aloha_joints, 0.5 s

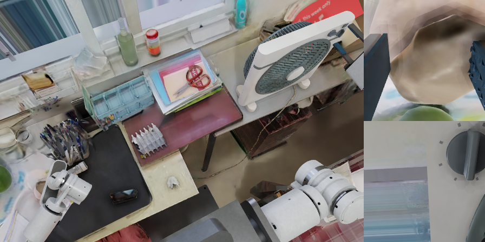R joints 54 -31 -34 -76 143 39 15, 397 -817 421, 100 -1 0, 0 5 -100, 85. L joints -118 -84 149 -93 2 113 72, 489 377 63, 29 42 -86, -83 56 0, 39. Camera 62 -8 1217, 35 -18 -92, -45 -89 0
[-2.058, -1.465, 2.599, -1.622, 0.038, 1.978, 1.262, 0.41, 0.934, -0.540, -0.595, -1.328, 2.497, 0.679, 0.265, 0.91]

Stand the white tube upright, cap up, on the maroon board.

[-2.049, -1.465, 2.597, -1.619, 0.045, 1.967, 1.268, 0.66, 0.934, -0.540, -0.595, -1.328, 2.497, 0.679, 0.265, 0.90]
